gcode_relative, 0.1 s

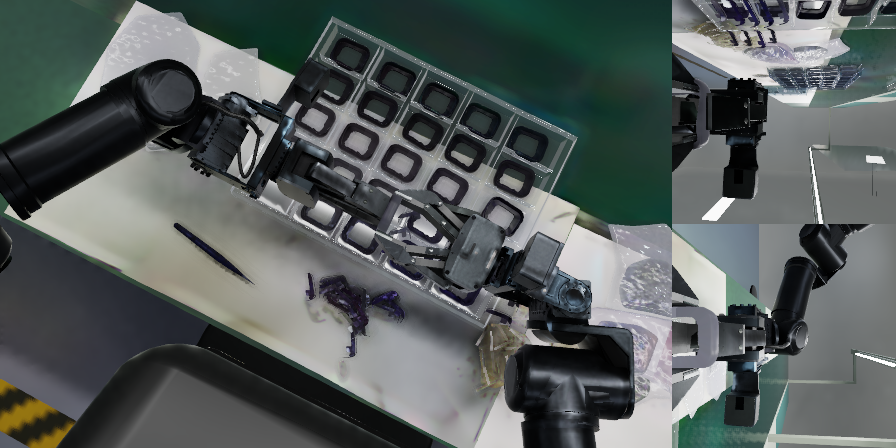R 327 10 157, 0 100 0, 100 0 0, 45. L 328 28 158, -1 -100 0, 0 0 100, 31. Camera 170 7 859, 17 9 -98, 45 -90 0

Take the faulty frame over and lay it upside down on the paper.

T1 G91 G1 X0.0 Y0.0 Z0.0 A0.0 B0.0 C0.0 S36.0
T2 G91 G1 X0.0 Y10.8 Z-0.5 A0.7 B0.0 C0.0 S30.6
